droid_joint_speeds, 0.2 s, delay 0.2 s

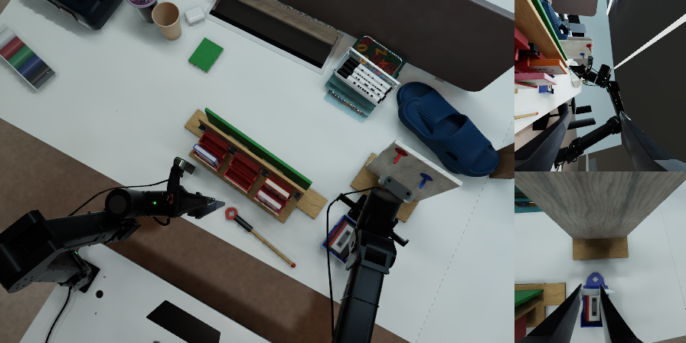R joints 9 108 94 -46 10 15, 476 -254 135, 49 -8 -87, -16 -99 0, 24. L joints -21 91 23 84 40 -98, 306 65 208, 47 -86 20, -10 17 98, 72. Camera 248 -73 1126, 17 10 -98, 48 -87 0

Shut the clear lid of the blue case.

[0.17, -0.62, -1.15, 1.20, 0.29, -0.06, 0.87, 0.00, 0.00, 0.00, 0.00, 0.00, 0.00, 0.17]
